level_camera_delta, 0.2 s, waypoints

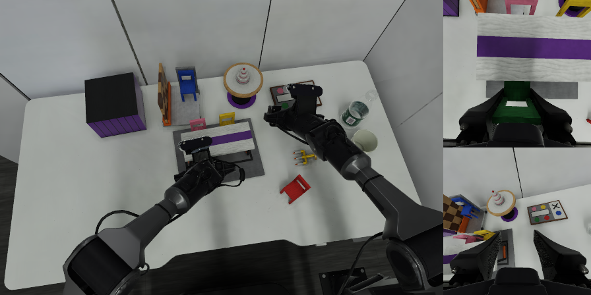R 164 689 379, -21 70 68, 97 21 9, 62. L -45 796 239, -4 94 34, 98 -3 18, 46. Camera 860, 0 93 37, 100 0 0

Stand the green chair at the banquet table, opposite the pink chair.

R500500500500500500501 L502510507500499502493
